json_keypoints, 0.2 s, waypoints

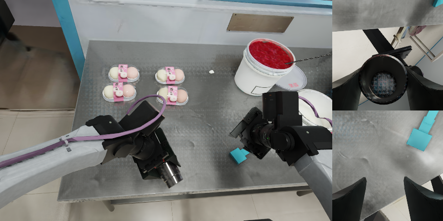R 265 -313 169, 54 -16 -83, -64 -72 -27, 57. L 196 -87 137, 3 -57 -82, 36 -76 54, 59. Camera 15 -6 698, 56 -14 -82, -8 -99 11
{"right": {"points": [200.9, -293.8, 268.2, 289.6, -285.3, 179.2, 240.9, -340.6, 158.3]}, "left": {"points": [192.5, -18.7, 235.7, 210.7, -117.1, 158.6, 182.0, -57.3, 115.8]}}

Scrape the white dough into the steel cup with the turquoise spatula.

{"right": {"points": [217.5, -312.8, 245.8, 298.4, -307.2, 149.5, 245.8, -359.1, 132.2]}, "left": {"points": [171.9, -17.5, 240.5, 198.9, -105.3, 157.7, 182.8, -58.1, 124.2]}}
